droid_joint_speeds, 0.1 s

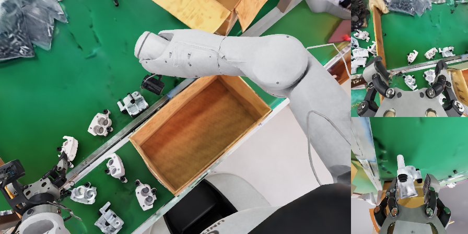R joints -1 -76 -30 -49 -67 -51 31, 584 -230 81, 28 -27 -92, 87 47 13, 69. L joints 87 -59 -82 -126 62 17 -56, 461 244 248, 81 -13 -57, -13 -99 3, 120. Camera 229 -9 958, 18 -13 -98, -60 -80 0

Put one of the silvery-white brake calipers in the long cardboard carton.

[0.67, 0.38, -0.11, -1.25, 2.06, 0.46, 1.78, 0.76, 0.00, 0.00, 0.00, 0.00, 0.00, 0.00, 0.00, 0.00]
